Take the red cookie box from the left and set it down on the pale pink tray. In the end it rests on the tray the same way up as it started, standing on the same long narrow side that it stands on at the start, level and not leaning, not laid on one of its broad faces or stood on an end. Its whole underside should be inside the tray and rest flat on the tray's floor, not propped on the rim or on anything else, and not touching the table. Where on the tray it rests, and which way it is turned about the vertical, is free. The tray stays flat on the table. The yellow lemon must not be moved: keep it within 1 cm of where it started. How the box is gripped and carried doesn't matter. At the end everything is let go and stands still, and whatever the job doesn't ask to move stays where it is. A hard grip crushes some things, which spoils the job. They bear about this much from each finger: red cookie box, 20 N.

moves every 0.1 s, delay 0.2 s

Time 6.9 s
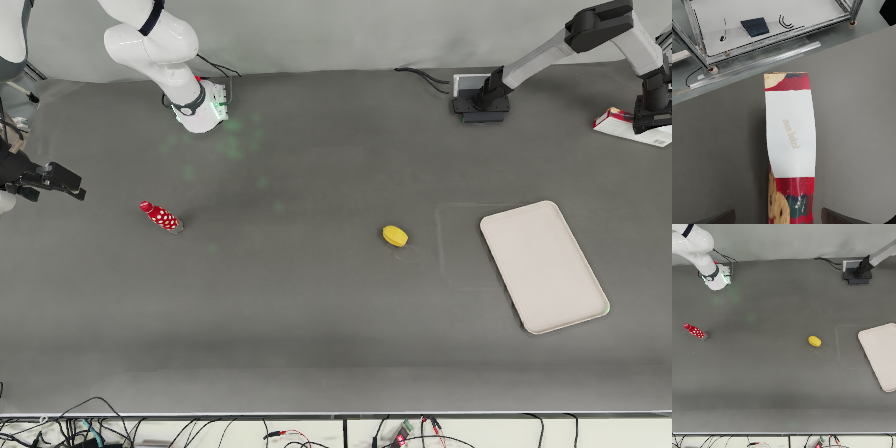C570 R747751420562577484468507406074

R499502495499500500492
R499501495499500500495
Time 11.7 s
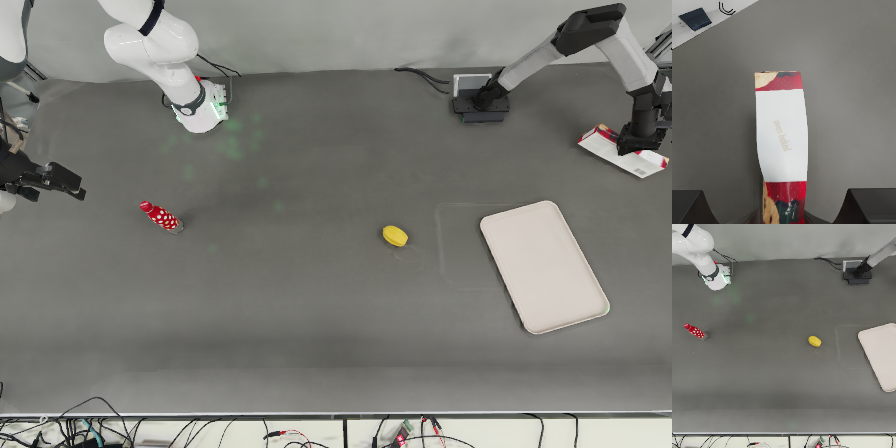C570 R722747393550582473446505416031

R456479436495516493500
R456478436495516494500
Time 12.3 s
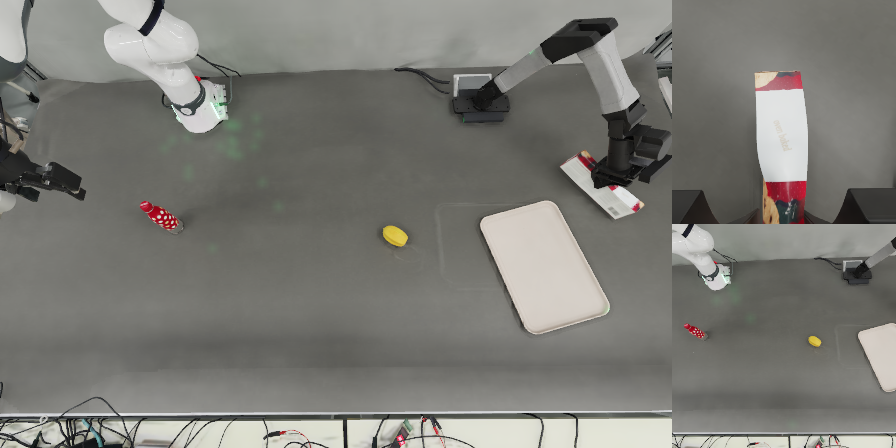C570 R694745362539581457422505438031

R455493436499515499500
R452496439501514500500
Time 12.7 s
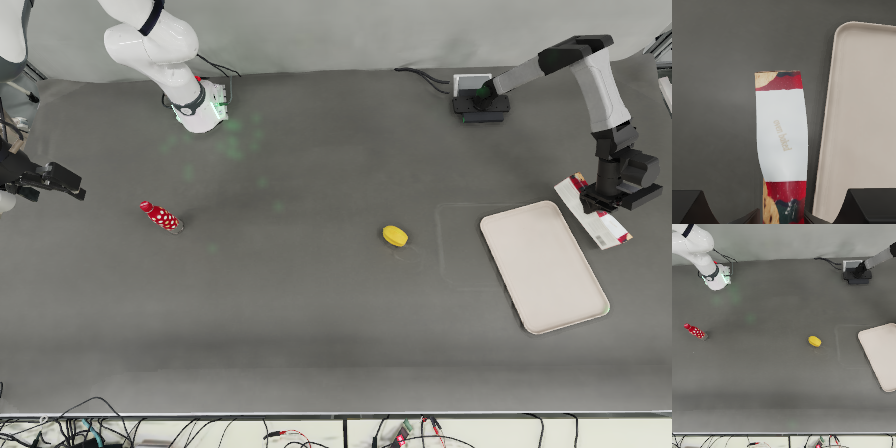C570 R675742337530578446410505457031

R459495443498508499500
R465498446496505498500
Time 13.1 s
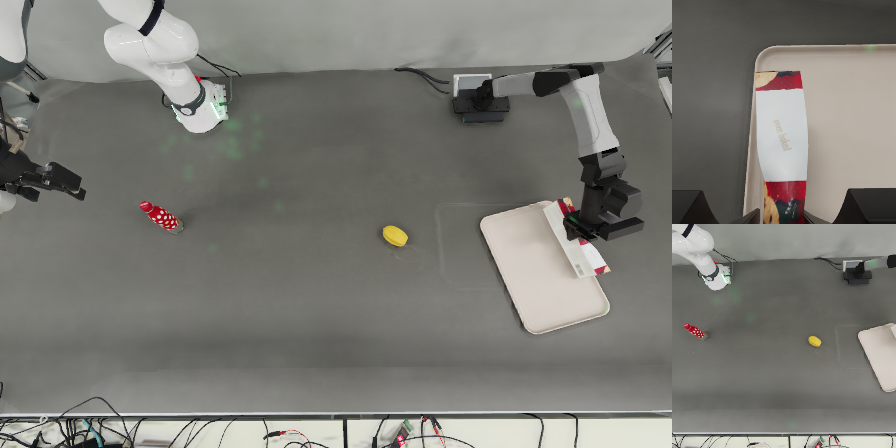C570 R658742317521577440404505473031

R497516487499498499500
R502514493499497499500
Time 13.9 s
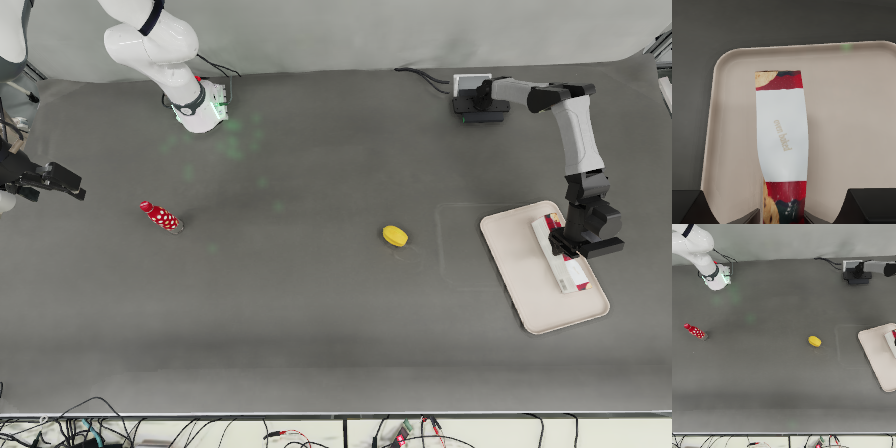C570 R652750310519578441403506476031

R504503497498497499500
R504502497498497499500
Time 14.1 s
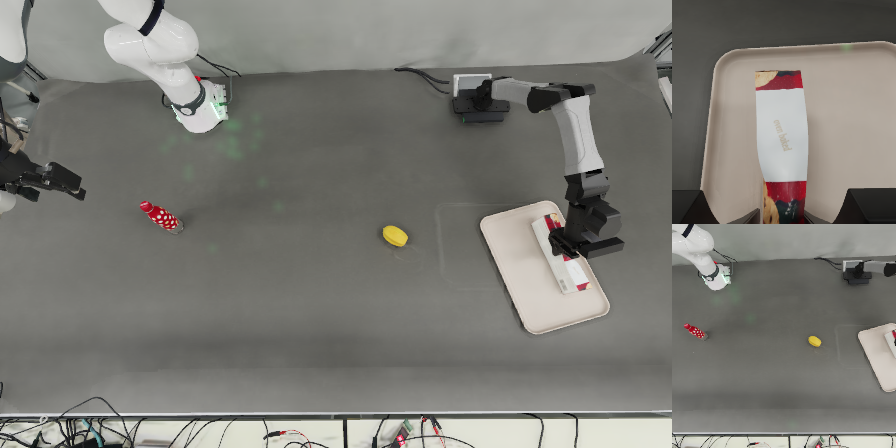C570 R652750310519578440403506476031

R504502497498498499500
R503502498
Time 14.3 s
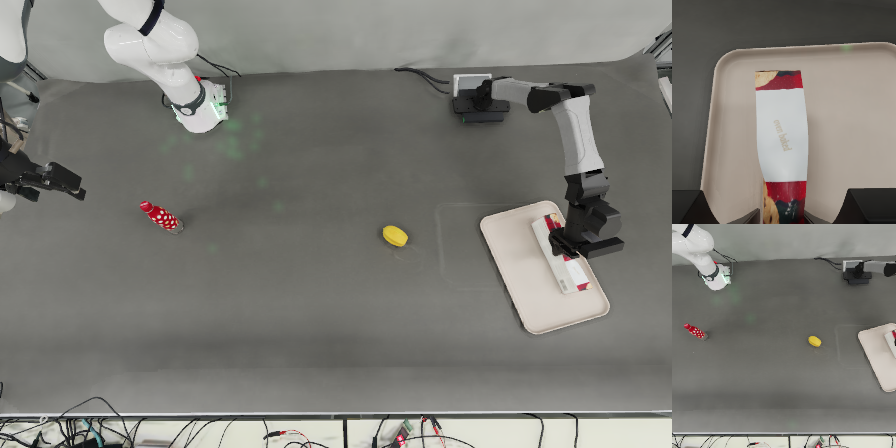C570 R652750310520578440403506475031

R502502499
R501502499
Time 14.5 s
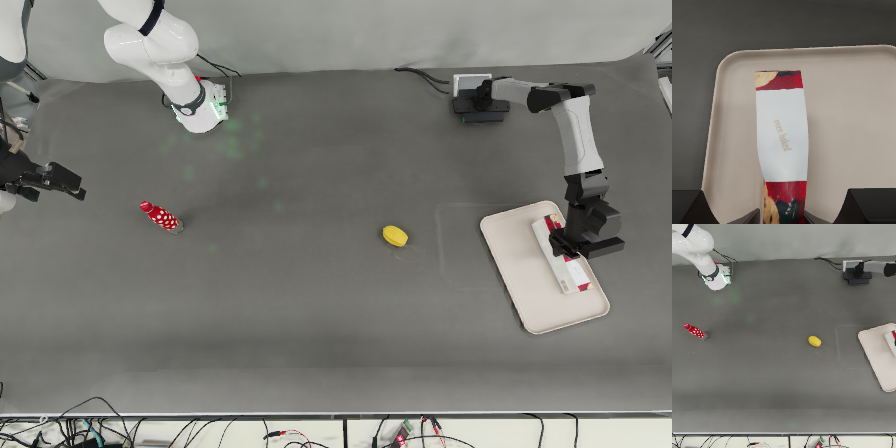C570 R653750309520577440404506474031

R501502499
R500502500
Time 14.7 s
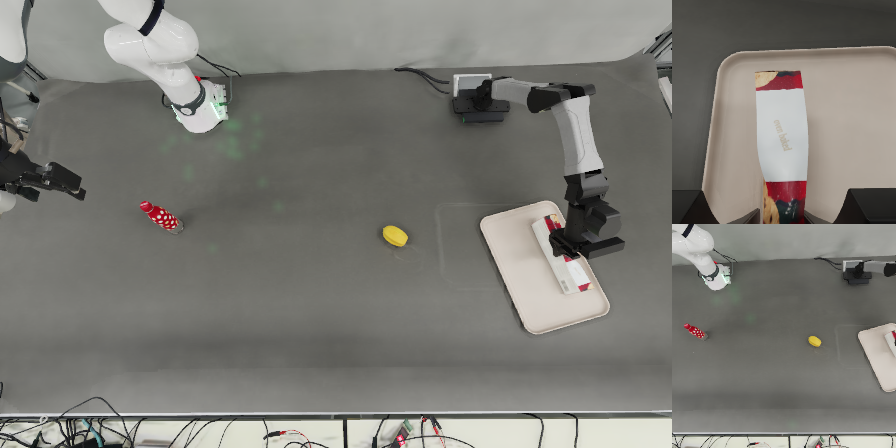C570 R653750309521577439404506474031

R500502501
R500502502
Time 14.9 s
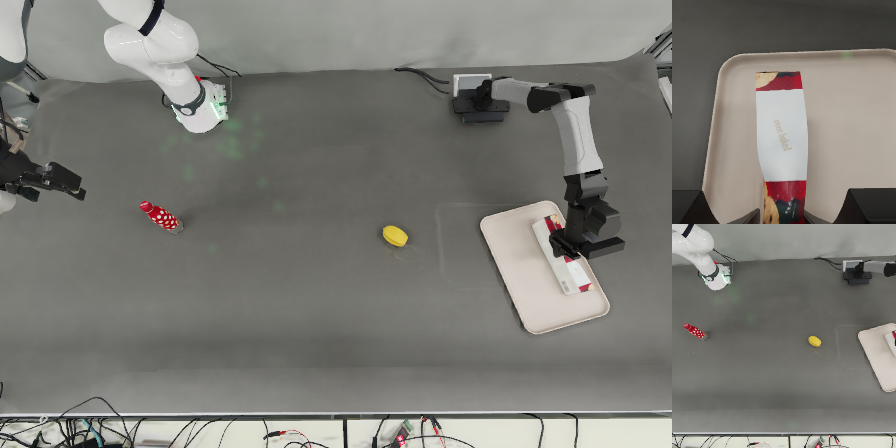C570 R653750309521576439404506474031

R500502502
R500502502
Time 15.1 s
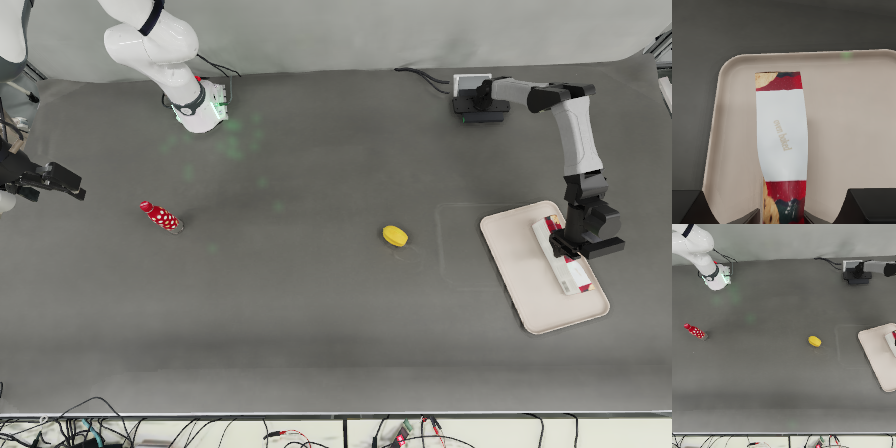C570 R653750308521576439404506474031

R499502502
R499502502
R499502502501500500540
R499502502501500500540
R499501502502500500531
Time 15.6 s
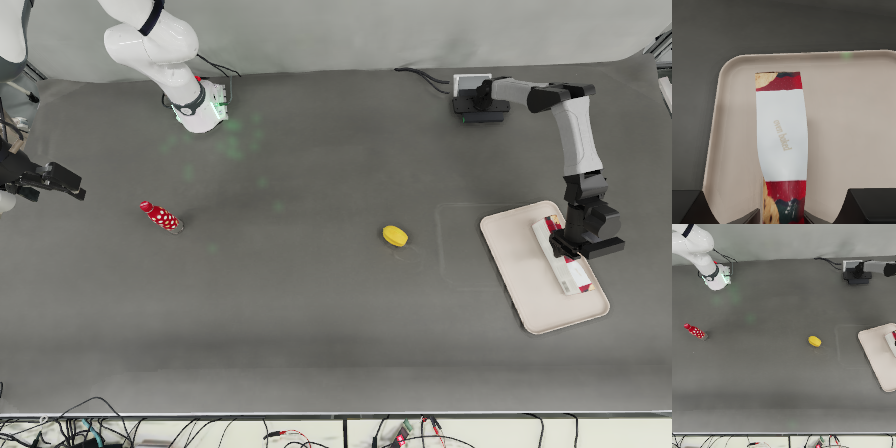C570 R653751308522576439404506474031

R500497500501500500510
R500496499
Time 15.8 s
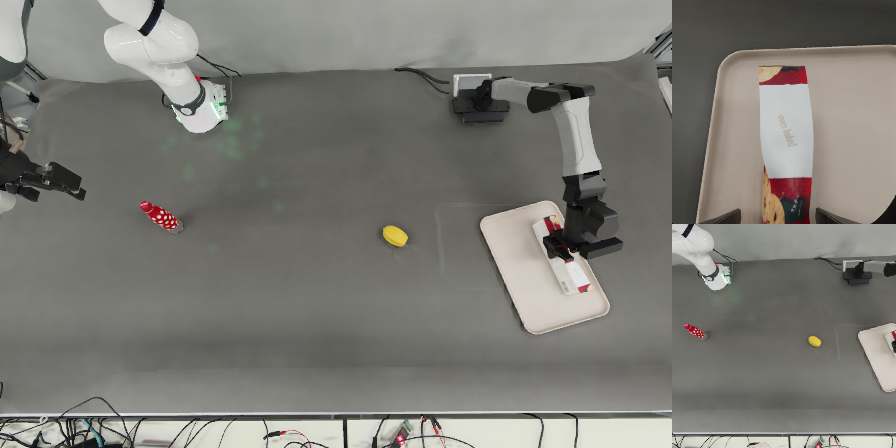C570 R653752309522576439404506473069

R500495499
R500494499
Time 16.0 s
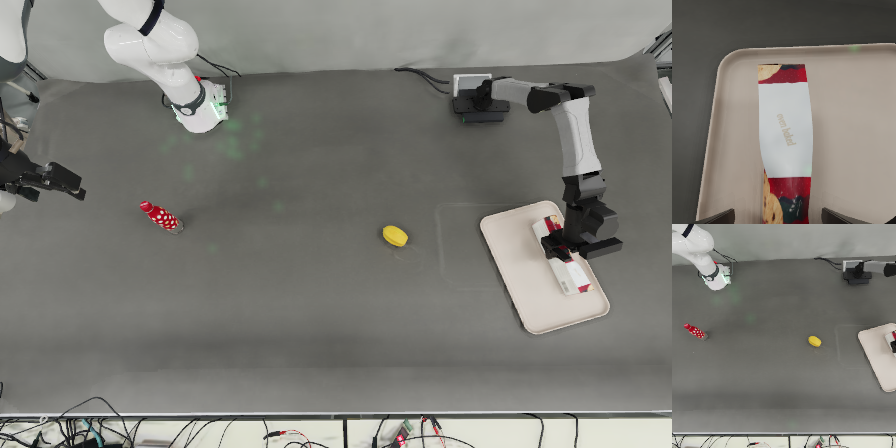C570 R653752309522577440404506473074

R498483506501500501500
R497474514502500501500
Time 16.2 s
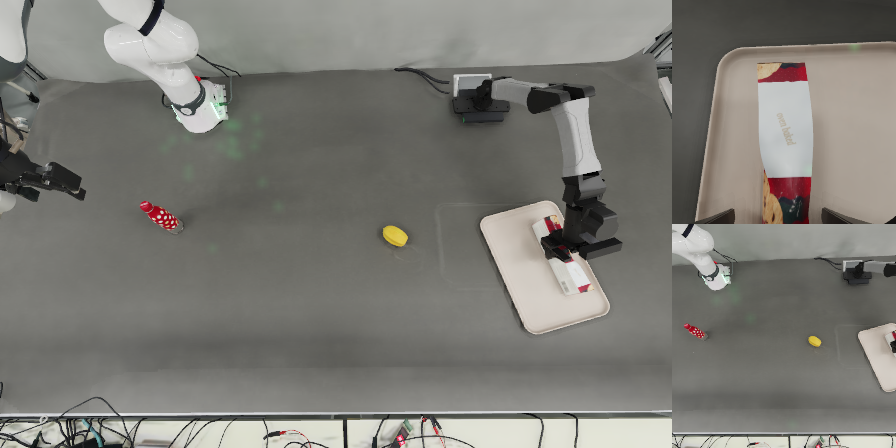C570 R653752309522577440404506473074

R494462521
R492446525
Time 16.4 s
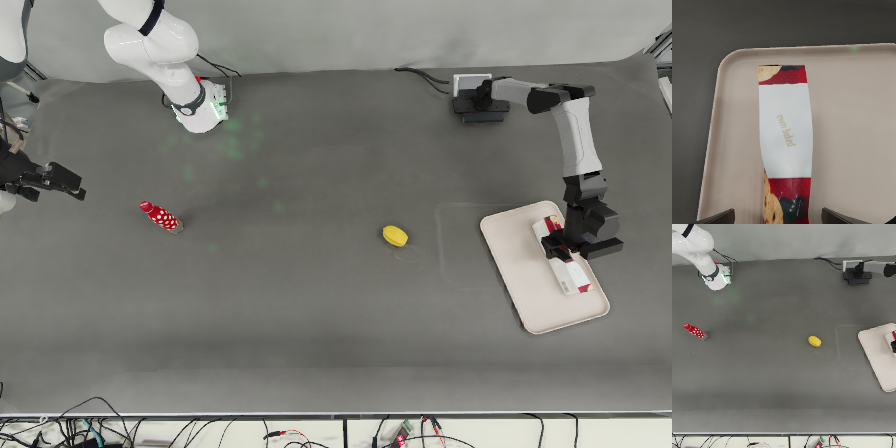C570 R653752310522578441404506473074

R491432527496500500500
R491426530494500499500
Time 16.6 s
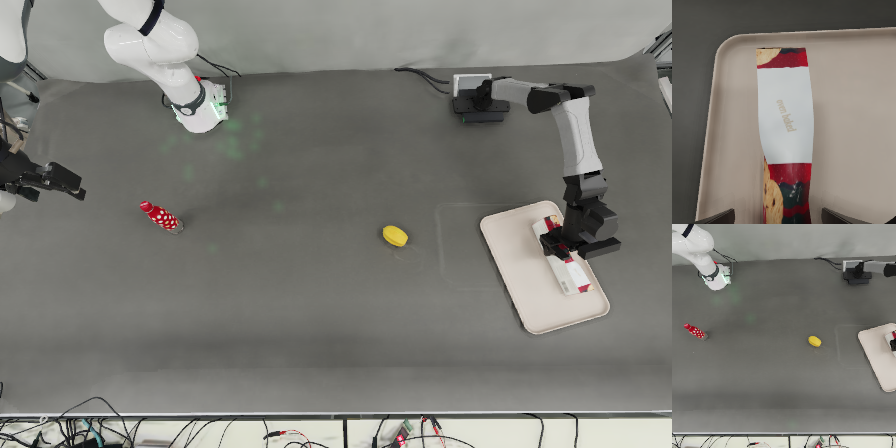C570 R652752313521580444404507474074

R491437529494500499500
R491453527496500500500
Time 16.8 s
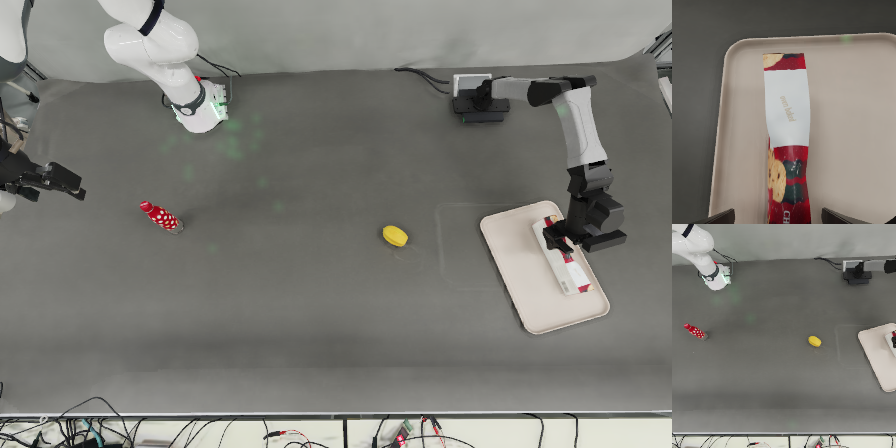C570 R652744316521580443404507474074

R493474520
R494488516
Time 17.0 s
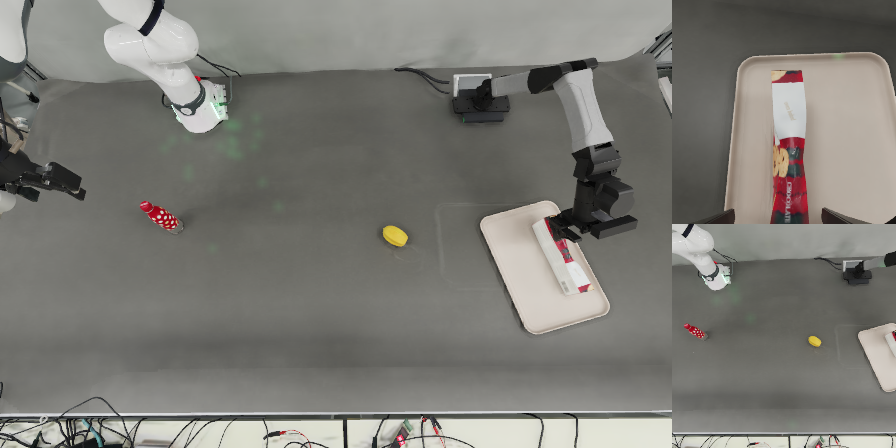C570 R651733319522577440404506473074

R495493512
R495492511
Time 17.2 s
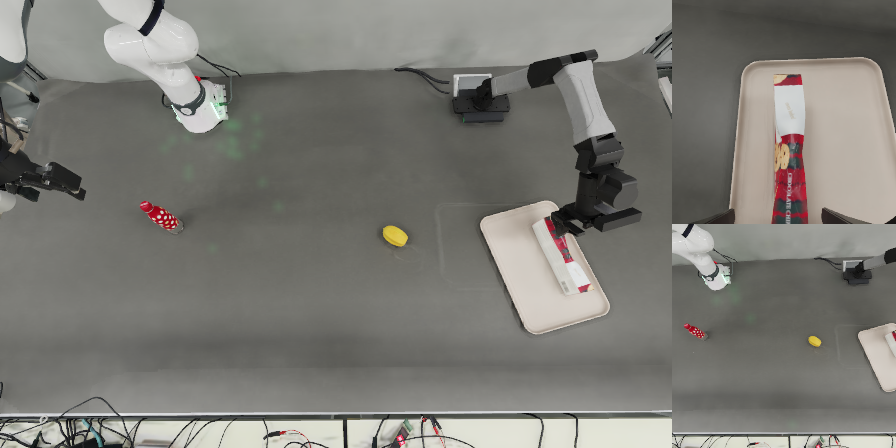C570 R651730320522576439404506473074

R495490509
R495489508
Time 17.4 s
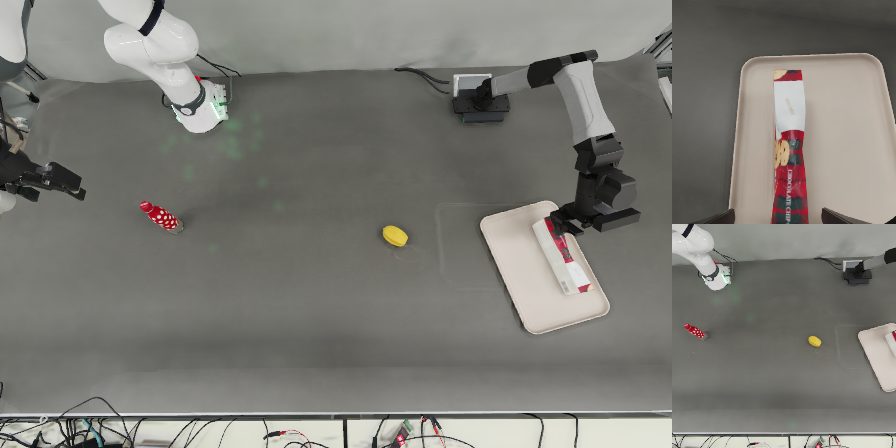C570 R650731321522577440404506473074

R496488507
R497487503
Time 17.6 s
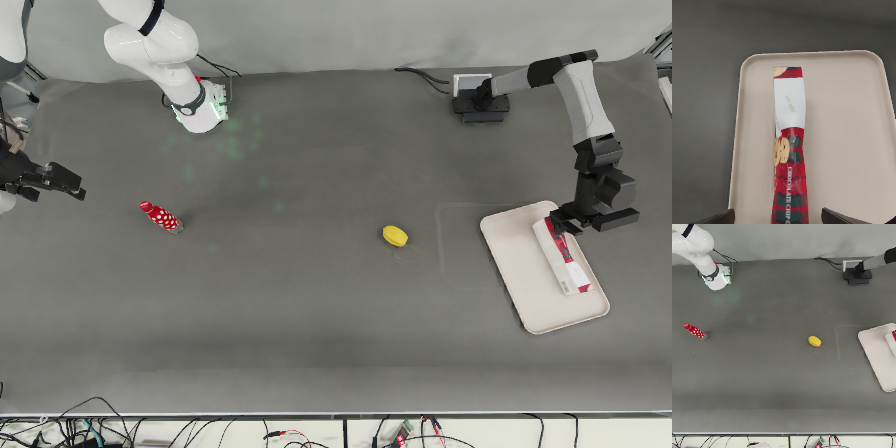C570 R650732322522578441404506473074

R498490500
R498496499
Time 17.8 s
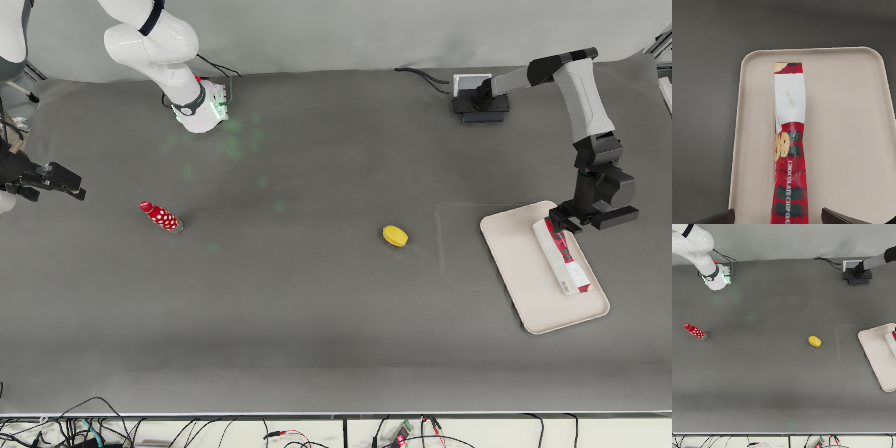C570 R650731323522578441404506473074

R498502499
R498504499
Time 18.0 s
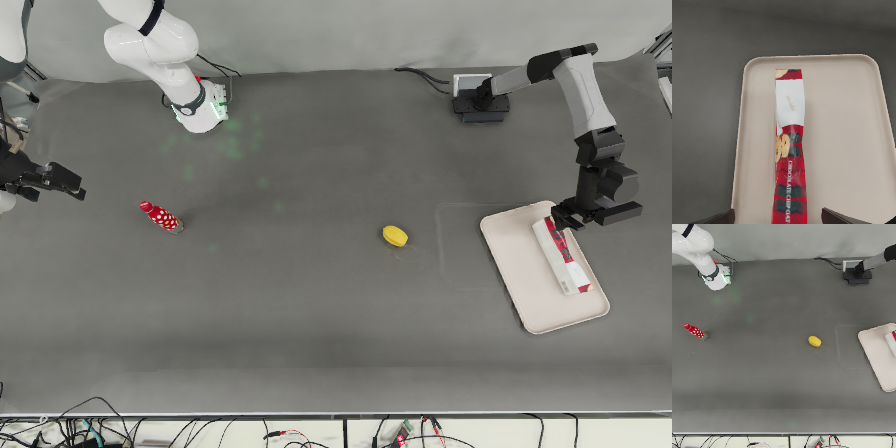C570 R650728323522577440404506473074

R498504499
R499504499
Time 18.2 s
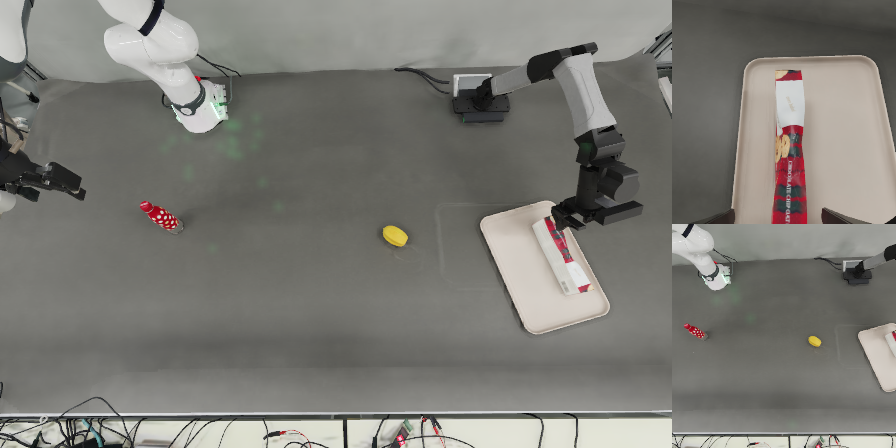C570 R650728323522577440404506473074

R499504499
R500503499
R500503499
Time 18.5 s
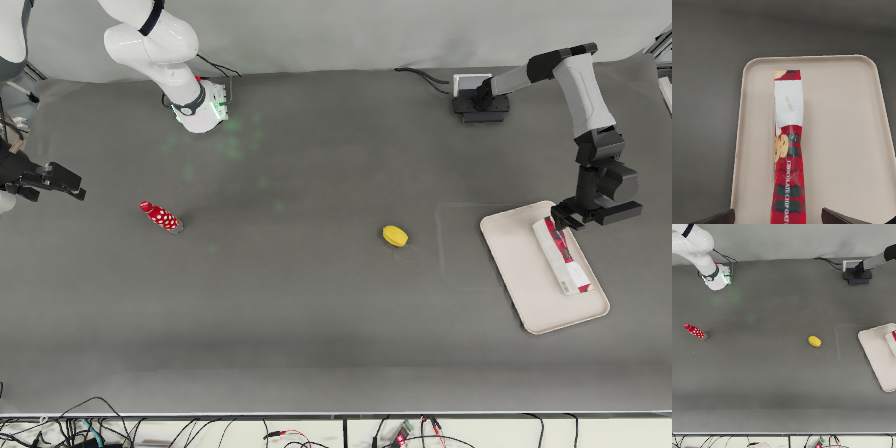C570 R649728323522577440404506473074

R500503499
R500503499
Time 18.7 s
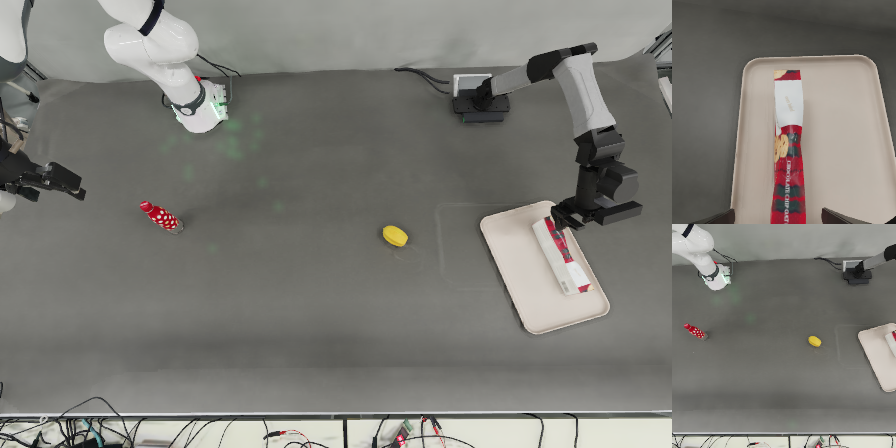C570 R649728323522577440404506473074

R500503499
R500503499
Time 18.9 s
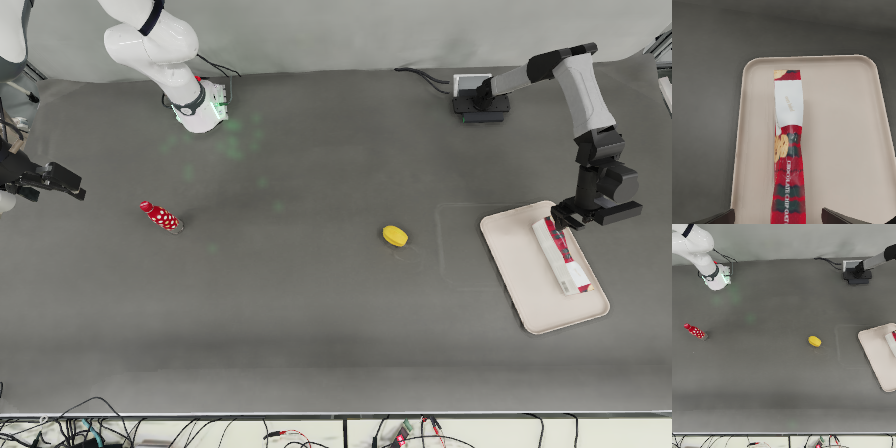C570 R649728323522577440404506473074

R500503499
R500503499
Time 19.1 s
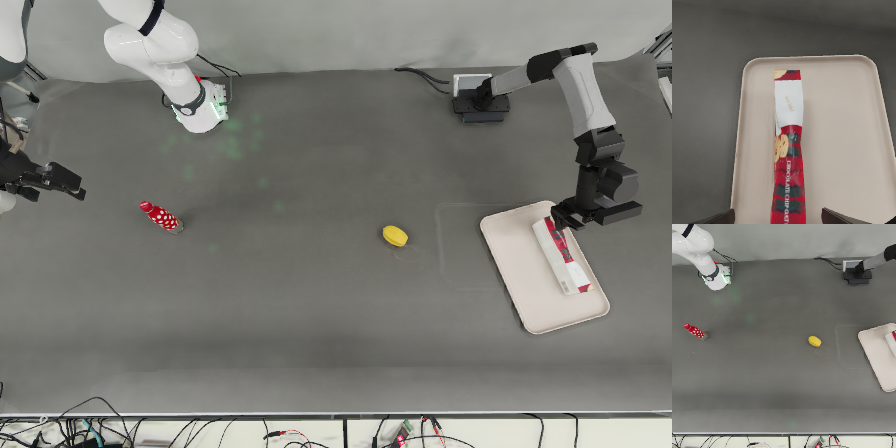C570 R649728323522577440404506473074

R500503500
R500503500
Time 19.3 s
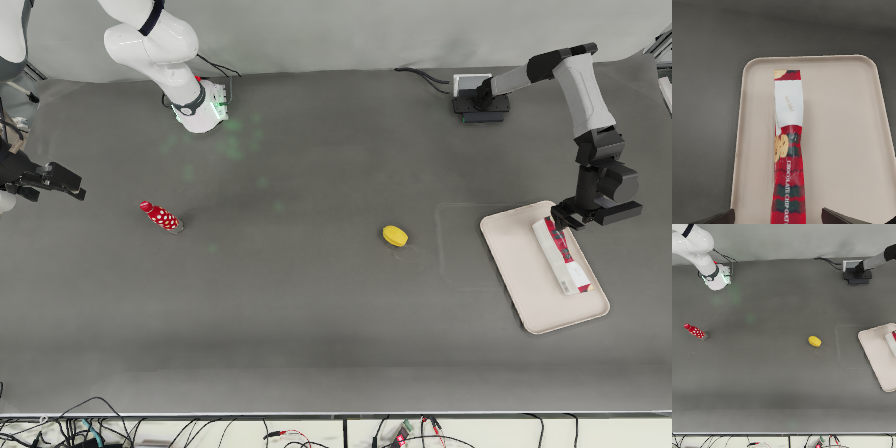C570 R649728323522577440404506473074

R500503500
R500503500
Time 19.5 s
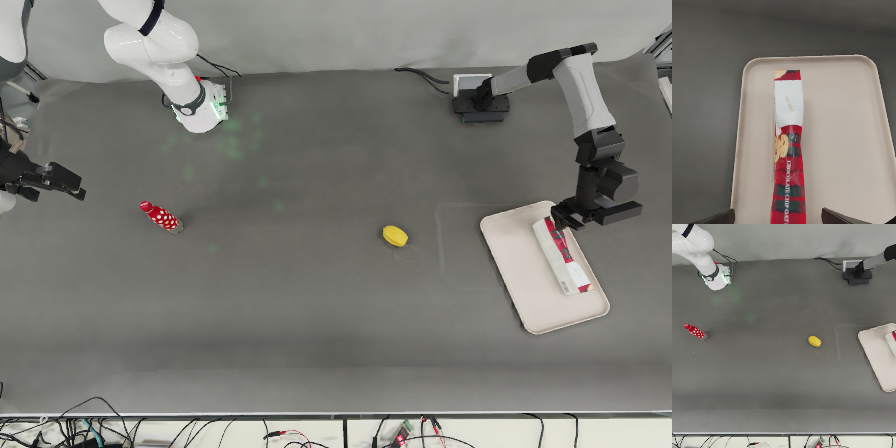C570 R649728323522577440404506473074

R500502500
R500502499
done
